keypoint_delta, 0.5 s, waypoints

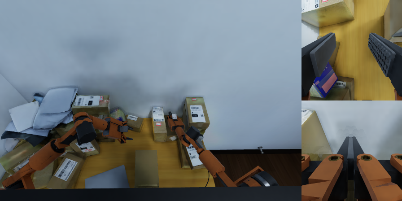R 143 838 619, -12 44 89, 99 2 12, 0. L -107 704 384, 43 86 28, 1 31 -95, 48. Base. Camera 936, 0 75 66, 100 0 0

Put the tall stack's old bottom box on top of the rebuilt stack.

R499475521501554464501555463 L500500500500501496500498504 B500500500
